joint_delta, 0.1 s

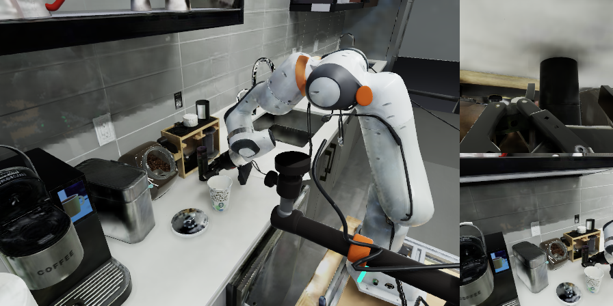R joints 21 22 -20 -122 131 154 -141, 669 36 207, 74 30 -60, -37 93 0, 70. Camera -2 724 851, 53 -69 -50, -79 -61 0

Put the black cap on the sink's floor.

R495493504496480506518501
